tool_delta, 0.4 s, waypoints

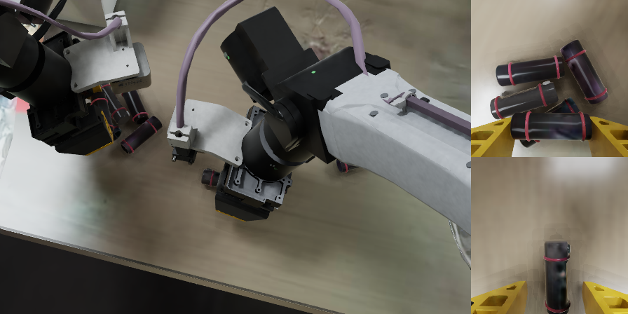R 29 680 269, -33 94 4, 23 4 97, 40. L -127 668 345, 41 91 10, 29 -3 -96, 51. Camera 703, 4 92 40, 100 -4 0

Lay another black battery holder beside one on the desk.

R492504446490485521534 L528509462516497470489
